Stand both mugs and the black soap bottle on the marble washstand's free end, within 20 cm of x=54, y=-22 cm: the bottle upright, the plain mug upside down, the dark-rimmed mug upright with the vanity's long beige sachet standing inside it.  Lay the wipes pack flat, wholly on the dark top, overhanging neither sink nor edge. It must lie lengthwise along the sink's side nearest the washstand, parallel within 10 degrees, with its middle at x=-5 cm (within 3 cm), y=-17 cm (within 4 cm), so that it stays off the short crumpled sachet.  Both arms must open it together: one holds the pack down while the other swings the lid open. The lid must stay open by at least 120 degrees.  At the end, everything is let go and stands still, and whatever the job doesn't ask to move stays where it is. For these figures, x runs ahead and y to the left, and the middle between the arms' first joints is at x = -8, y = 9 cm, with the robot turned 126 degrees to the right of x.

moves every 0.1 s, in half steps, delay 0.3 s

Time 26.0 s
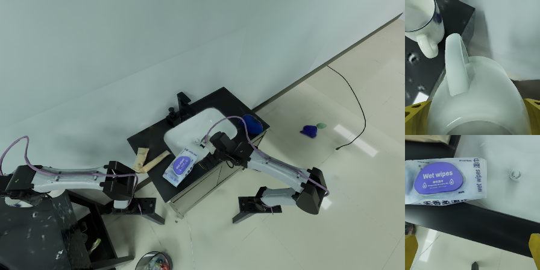C557 R506693346453580537561499580094 L344674297454586522533494594075

L451540352492422471490
L456542365491430473490
L466544410492452482490
L476544447494468489490
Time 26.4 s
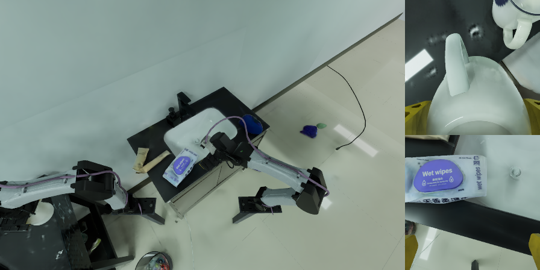C557 R506693346453581537561499580094 L333683270469595499483496599075

L487538479494482496490
L487534494496490501490
L492536496496494501490
L493532498
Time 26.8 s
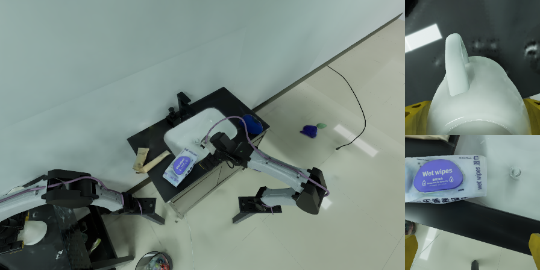C557 R506693346453581537561499580094 L329689262476597493468499595075

L493522498
L493518498
L495516497
L499516498
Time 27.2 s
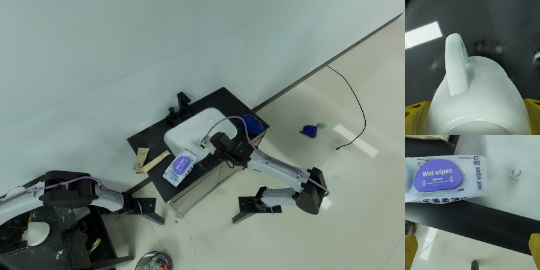C557 R506693346453580537561499580094 L329695262477597492465499594075

L499512498
L499510498
L499504498
hold
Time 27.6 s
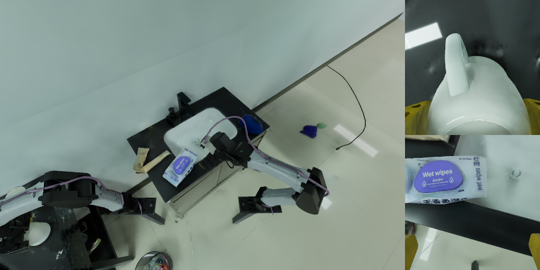C557 R506693346453580537561499580094 L328697262477597492465499594075

hold
hold
hold
hold
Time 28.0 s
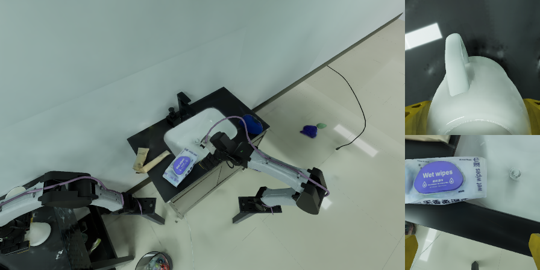C557 R506693346453580537561499580094 L328697262476597492465499594075

hold
hold
L500496500
L500496500500500500520
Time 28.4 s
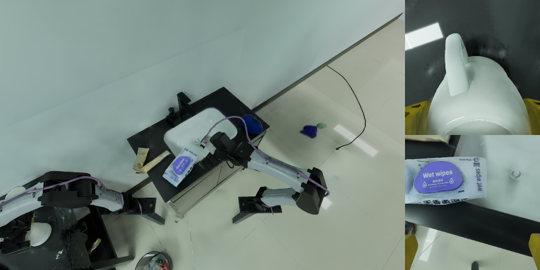C557 R506693346453580537561499580094 L328698262477597491465500594075

L500496500500500500520
L500496500500500500517
L503496501
L505484503
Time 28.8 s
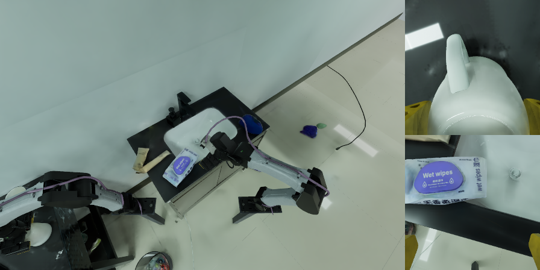C557 R506693346453580537561499580094 L328698261476597491465500594094

L509470503
L515440506
L521418508
L529414530502508499500
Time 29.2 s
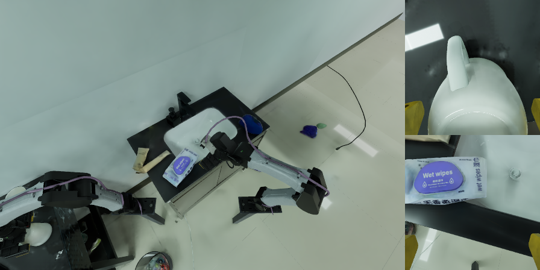C557 R506693346453580537561499579094 L328697261476597491465500594094

L540424552503516497500
L553456603504536494500
L555478640507552496500
L557498667508568499494
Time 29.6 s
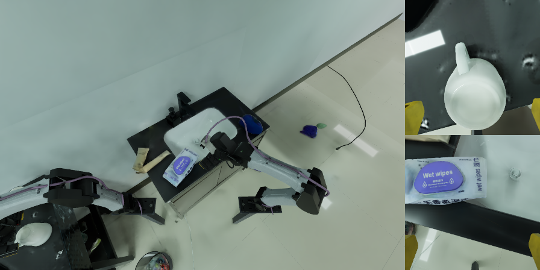C557 R506693346453580537561499579094 L329681266471595490469500595094

L558512677510576499494
L554518676510580499493
L548518676509582501500
L549520673509584503495
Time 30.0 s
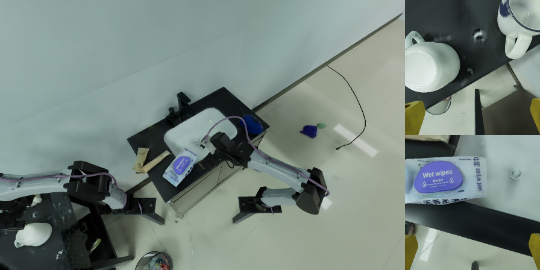C557 R506693346453580537561499579094 L336678288466594500498500600089

L554518670512584504500
L567516663513584506495
L578516660515586506500
L594518652514586504495
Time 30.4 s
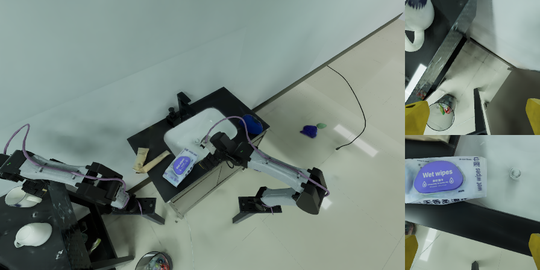C557 R506693346453580537561499579094 L347679321469593520548497588082

L606518644514586504500
L618520634516586503495
L625520629515586501500
L628520626517584501495
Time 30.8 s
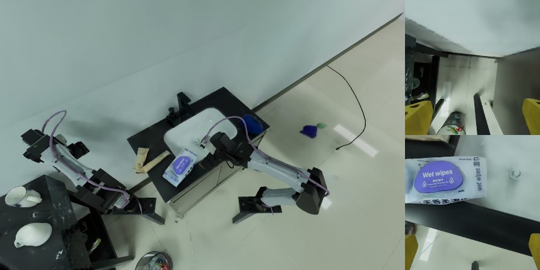C557 R506693346453580537561499579094 L363681345479590537583496556076

L631522628517582501500
L632528627516578499500
L631534629514574498500
L631538629513568496500
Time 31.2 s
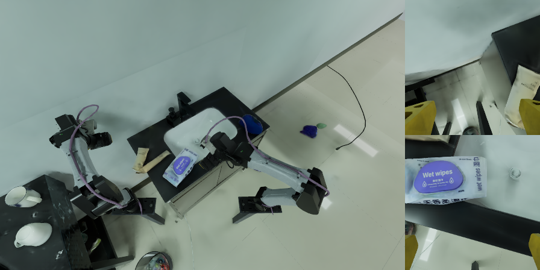C557 R506693346453580537561499579094 L385683364497587549599496513071

L631538629515566495500
L632530633517560494500
L632520638522558495500
L633516641523554494500
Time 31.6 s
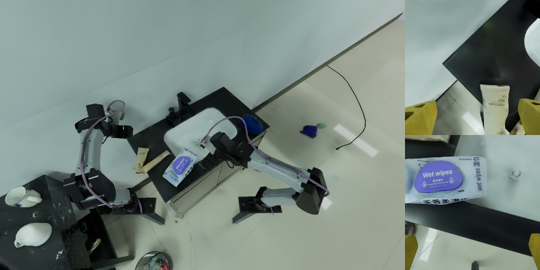C557 R506693346453580537561499579094 L404688380514585550598496480071

L634520639523550492500
L633526635520546491500
L631530629520544491500
L608526605516536492500
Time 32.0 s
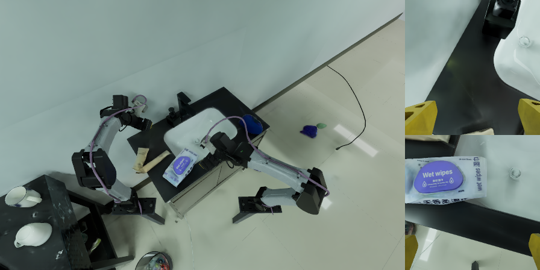C557 R506693346453580537561499579094 L428693402531581550587498450071

L586522583515528493500
L550514549508518493500
L525510530504512494500
L511510515503508495500
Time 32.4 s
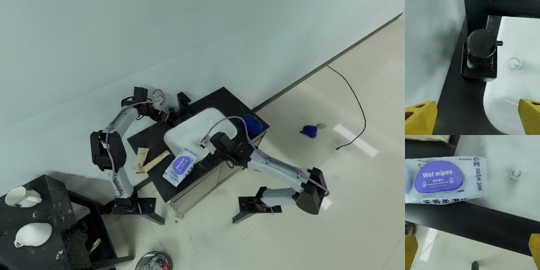C557 R506693346453580537561499579094 L445696417540577550577501436071

L508514512501506496500
L508518510499506496500
L508518510499506496500
L507518508499506496500
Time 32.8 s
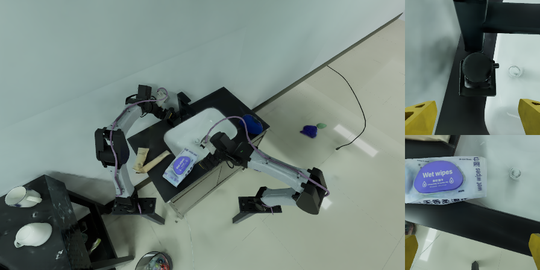C557 R506693346453580537561499579094 L446695419542575551576502435071

L504510507
L503502503
L501496502
L499496503
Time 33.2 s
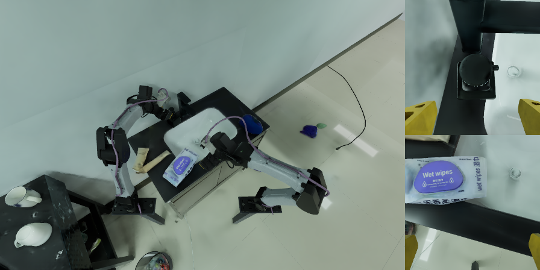C557 R506693346453580537561499579094 L447698420544575549574500433071

hold
hold
hold
hold
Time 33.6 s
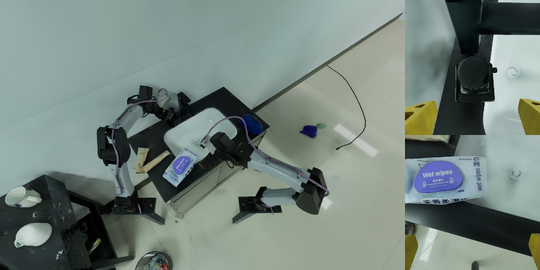C557 R506693346453580537561499579094 L448697420545575549573500432071

hold
L501508502
L502514506
L508532512
L512548517
L520568521
L522578522
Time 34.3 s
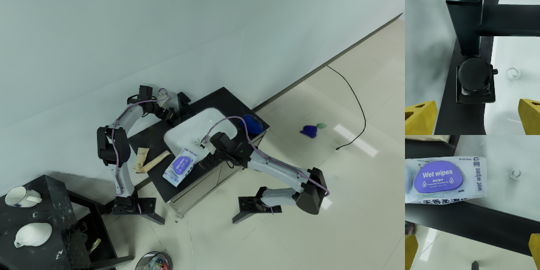C557 R506693346453580537561499579094 L448698421545574550573501432071

L526584521
L529586518
L521574514
L516560510
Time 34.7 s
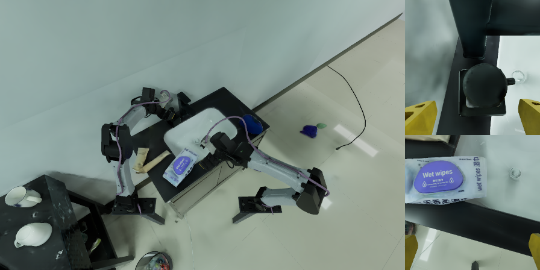C557 R506693346453580537561499579094 L450707425546574550573501432071

L508540504497496503500
L504528499497496503500
L503524495496496501500
L502520493496496501500
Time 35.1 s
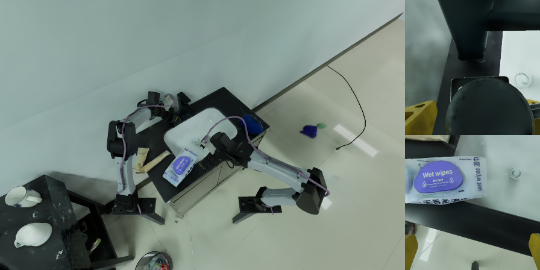C557 R506693346453580537561499579094 L453714428546574550573501431071

L501522491494496502500
L501524489492496503500
L501522489492496503500
L501518491494498502500
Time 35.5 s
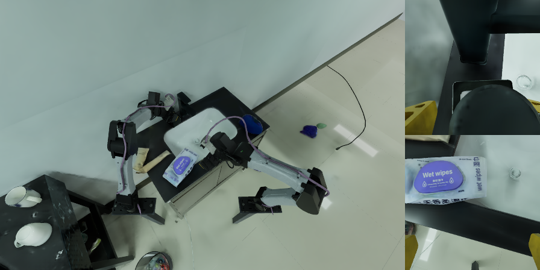C557 R506693346453580537561499579094 L453715429546573550573501432071

L500514494
L499506496
hold
hold
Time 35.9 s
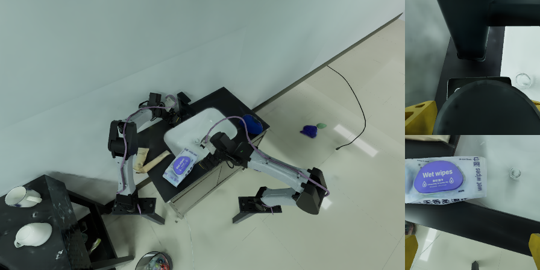C557 R506693346453580537561499579094 L453717428545575549574500433071

hold
L500498500500500500460
L500498500500500500460
L500498500500500500471
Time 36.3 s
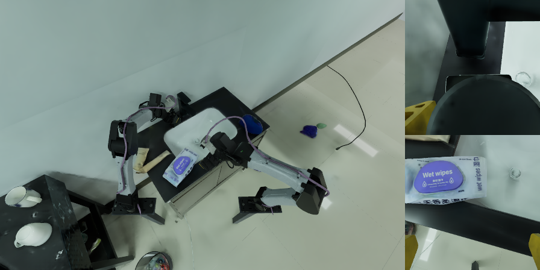C557 R506693346453580537561499579094 L453717427545575549574500433071

L498498501500500500486
L498498501500500500486
L498498501500500500486
hold
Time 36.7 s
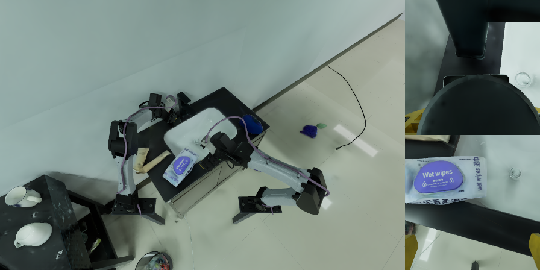C557 R506693346453580537561499579094 L454717427545575549574500433039

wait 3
L500490500
L500482500
L497454497
L493428492
L472404465503496501490
L452380444506494500490
L423362414512490498490
L402350402518488496490
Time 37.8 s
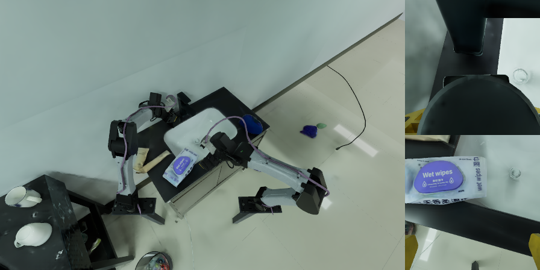C557 R506693346453580537561499579094 L452716423543579544574497433039

L394354396522486497490
L398368395522486497490
L404386388518486496490
L409398385516486497490
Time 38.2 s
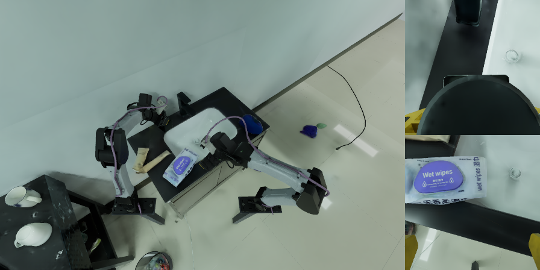C557 R506693346453580537561499579094 L438704408538580546580497440039

L408406381515484495490
L409410378515482495490
L410418374513476496490
L412424373514474498490
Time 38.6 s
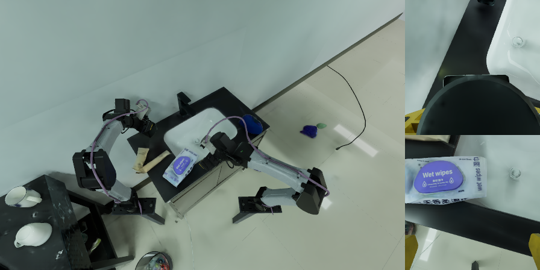C557 R506693346453580537561499579094 L417691387530579554588499453039

L415432370512468498490
L415440370510464499490
L417448369510458499490
L418452371510454499490
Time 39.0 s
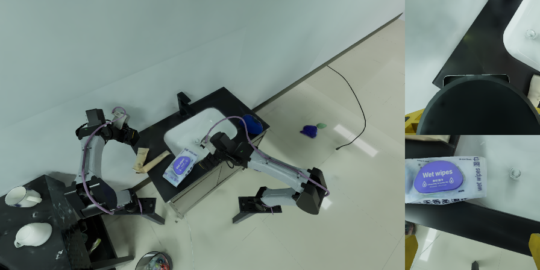C557 R506693346453580537561499579094 L401683369518578560596500471039

L420456373510448499490
L421458376511444501490
L422454378512438504490
L421450381513436508490
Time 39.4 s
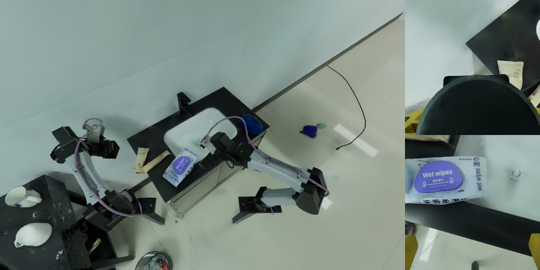C557 R506693346453580537561499579094 L382678346497579562600500506039

L428448378515434512490
L433452375513432515490
L449458370511430515490
L457462365508430516490
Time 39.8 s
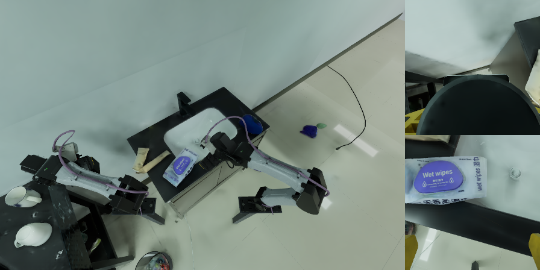C557 R506693346453580537561499579094 L366677322472580553587497549039

L466466359506430517490
L469468356504432518490
L470472352502434518490
L467474349499436521490
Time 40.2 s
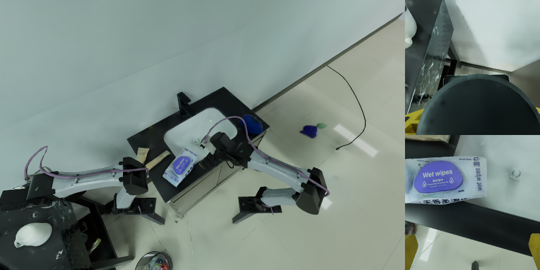C557 R506693346453580537561499579094 L359676296451580535555497584039

L461476342495442523490
L459478337493444523490
L458482328490450522490
L458480322486452521490
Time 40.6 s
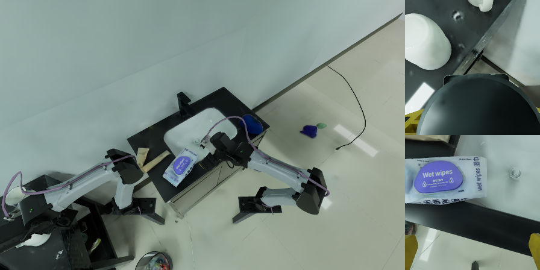C557 R506693346453580537561499579094 L357680268442581513514494599039

L458482341482460521490
L457484363479468520490
L457488413481480519490
L457492451483488518490
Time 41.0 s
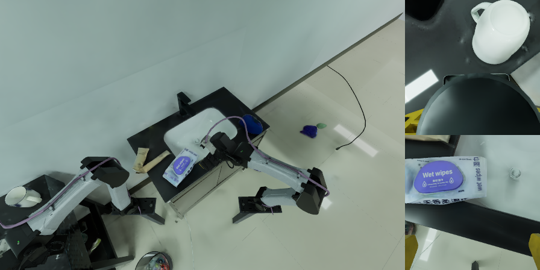C557 R506693346453580537561499579094 L353686244441581498488493599039

L459496478483494518490
L463506495486498515490
L470500497488500515490
L474486492487500517490
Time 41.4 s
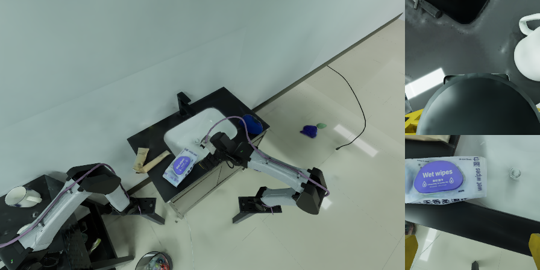C557 R506693346453580537561499579094 L350689236440579492481496598039

L482488491490498514490
L488492496491500511490
L491496499492500509490
L494498502494500508490
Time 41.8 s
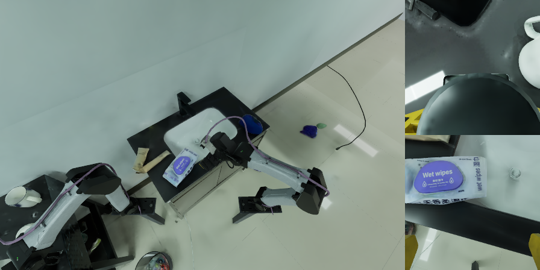C557 R506693346453580537561499579094 L347693236438577489481498598039

L495500504496500506490
L497502503
L497500505
L497500505
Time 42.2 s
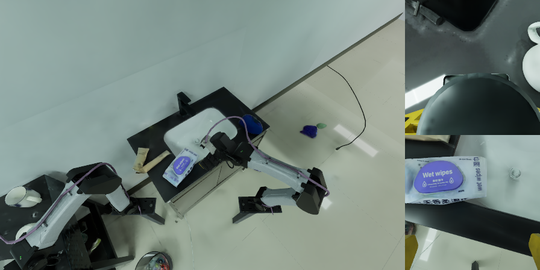C557 R506693346453580537561499579094 L346693236436576488480499598039

L499500504
L499500504
L499500504
L499500504
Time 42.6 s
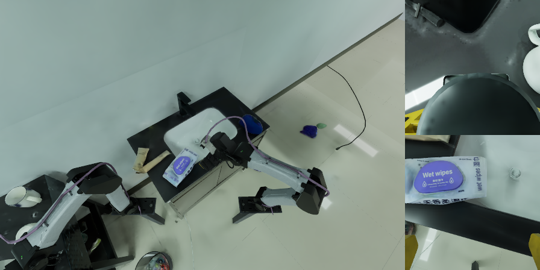C557 R506693346453580537561499579094 L346693236435575488480499598039

L499500504
L501500504
hold
hold
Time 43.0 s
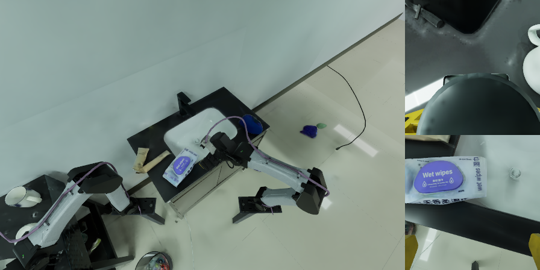C557 R506693346453580537561499579094 L346693236435575487480500598039

hold
L501500502502500499533
L501500502502500499533
L501500502500500500524
hold
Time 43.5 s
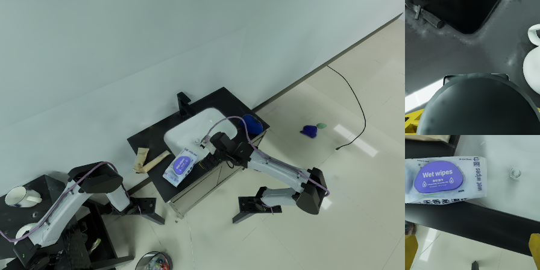C557 R506693346453580537561499579094 L346693236435575487480500598047

L508484499
L513470500
L528440503
L540412506
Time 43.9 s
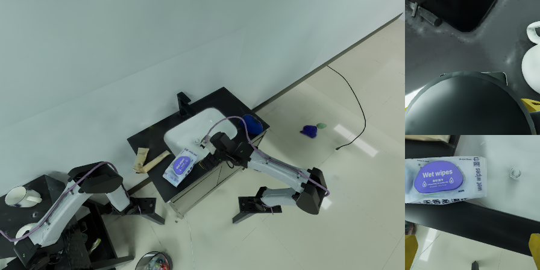C557 R506693346453580537561499579094 L346693236435575487480500598071

L546390506
L549386515499504504500
L541410554504514501500
L535432587508522497500
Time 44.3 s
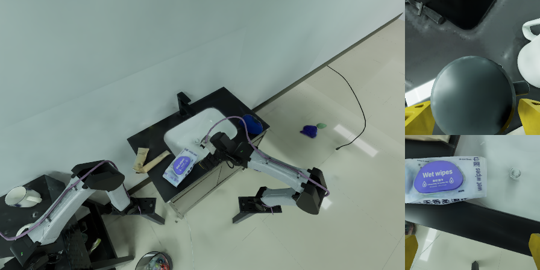C557 R506693346453580537561499579094 L352682236436575485479502598071

L524462642511538494500
L514476676510548492500
L506490698510562491494
L508504702511568488494
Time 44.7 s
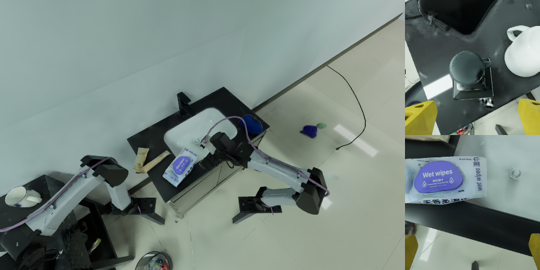C557 R506693346453580537561499579094 L357673245437577489485502599071

L513522694510572484494
L513530687507576483500
L523534680501576483495
L527534672497574484500
